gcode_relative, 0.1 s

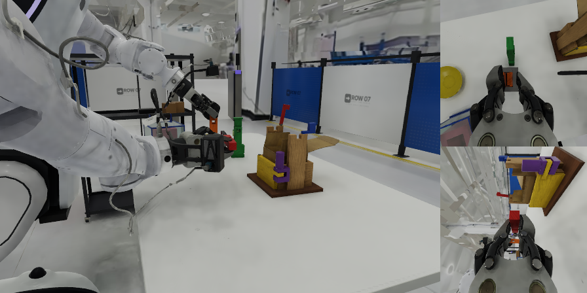R 398 -146 113, 98 19 1, 2 -1 -100, 18. L 463 129 145, 73 -22 -64, -26 -97 4, 22. Camera 161 -746 267, 33 91 -24, 94 -34 0

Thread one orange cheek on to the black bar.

T1 G91 G1 X0.0 Y0.0 Z0.0 A0.0 B0.0 C0.0 S0.0
T2 G91 G1 X-0.3 Y-0.3 Z-0.3 A0.0 B-0.1 C-0.4 S0.0
